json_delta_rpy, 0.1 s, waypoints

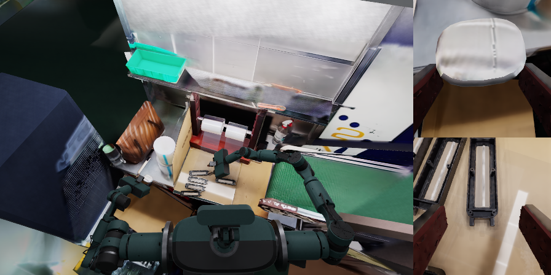R 472 45 55, -1 64 -76, 100 2 1, 49. L 399 417 61, 55 -31 -77, -50 -87 0, 54. Camera -121 33 1369, 53 2 -85, -1 -100 -3

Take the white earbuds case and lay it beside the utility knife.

{"right": {"position": {"x": -3.6, "y": -1.0, "z": -5.0}, "rotation": {"roll": -0.1, "pitch": -0.1, "yaw": -0.1}, "grip": 0.56}, "left": {"position": {"x": 82.0, "y": -4.5, "z": -18.0}, "rotation": {"roll": 0.1, "pitch": -0.5, "yaw": 10.0}, "grip": 0.16}}
